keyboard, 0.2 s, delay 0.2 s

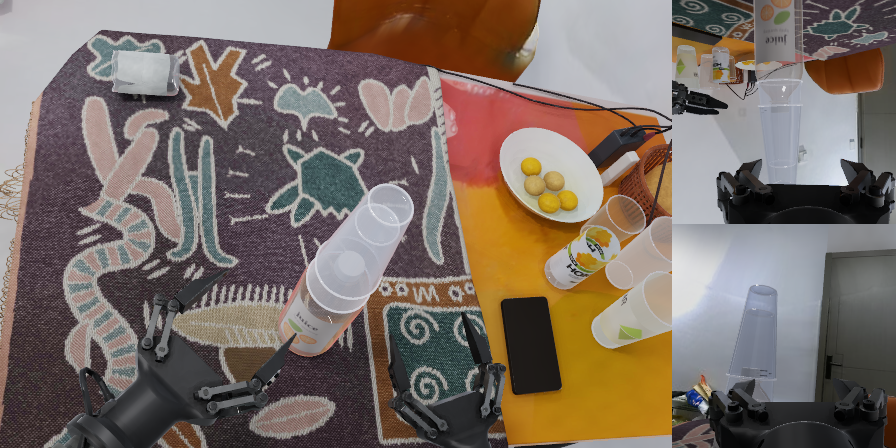R 281 648 242, -36 -22 91, 93 -11 34, 89. L 82 586 226, 64 8 76, -76 0 65, 89. Camera 865, 23 85 47, 97 -26 0

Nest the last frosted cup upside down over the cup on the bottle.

-
